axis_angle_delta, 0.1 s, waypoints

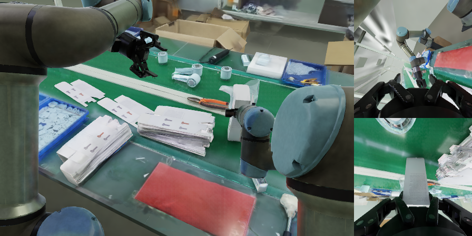R 667 125 137, 79 29 -54, -34 94 0, 68. L 519 387 347, -19 -97 -16, -33 22 -92, 87. Camera -116 9 729, 69 34 -64, 45 -89 0

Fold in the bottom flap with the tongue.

right position: 0.0 0.0 -0.2; rotation: 0.56 -0.12 0.82 0.1; gripper: 2.8
left position: 0.0 -0.1 0.0; rotation: -0.46 -0.68 -0.57 0.6; gripper: 8.8
